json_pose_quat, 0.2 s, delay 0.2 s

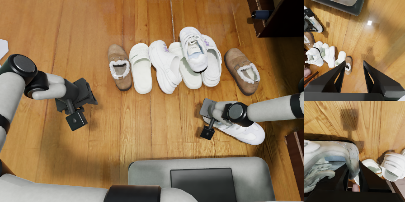R 391 -90 93, 34 -2 -94, 38 92 12, 20. L 357 347 294, 0 -33 -94, -32 89 -31, 47. Camera 75 167 977, 39 -3 -92, -5 -100 1
{"right": {"position": [0.391, -0.090, 0.093], "rotation": [0.172, 0.201, 0.964, 0.025], "gripper": 0.020}, "left": {"position": [0.357, 0.347, 0.294], "rotation": [0.030, 0.160, -0.973, 0.165], "gripper": 0.047}}

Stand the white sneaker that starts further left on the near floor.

{"right": {"position": [0.393, -0.144, 0.088], "rotation": [0.175, 0.302, 0.937, 0.019], "gripper": 0.000}, "left": {"rotation": [0.029, 0.160, -0.973, 0.165], "gripper": 0.048}}
